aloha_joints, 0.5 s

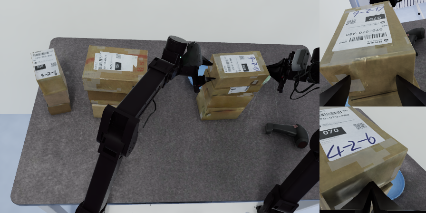R joints -21 110 103 -56 -61 -70, 454 -317 261, 52 73 -43, 85 -51 16, 0. L joints -31 126 118 -19 47 38, 443 -114 256, 13 -94 -32, -97 -4 -25, 55. Camera -116 189 911, 53 -14 -84, -8 -99 11
[-0.546, 2.201, 2.051, -0.338, 0.820, 0.660, 0.61, -0.375, 1.912, 1.791, -0.975, -1.066, -1.224, 0.00]

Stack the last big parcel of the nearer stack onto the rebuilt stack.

[-0.522, 2.161, 1.998, -0.360, 0.810, 0.676, 0.60, -0.424, 2.003, 1.935, -1.181, -1.123, -1.356, 0.00]
